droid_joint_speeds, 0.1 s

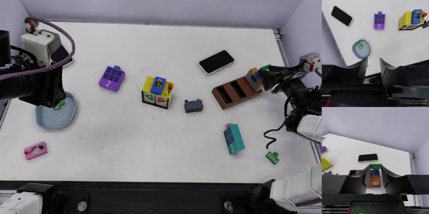R joints -27 99 34 64 -50 -1, 418 -371 143, 92 39 0, 39 -92 0, 39. L joints -5 64 71 -58 7 11, 264 266 236, 62 -18 -77, -31 -95 -3, 42. Camera -2 8 698, 44 -3 -90, 0 -100 3

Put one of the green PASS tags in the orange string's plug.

[-0.01, -0.01, 0.00, -0.02, -0.01, 0.00, 1.00, 0.00, 0.00, 0.00, 0.00, 0.00, 0.00, 0.56]
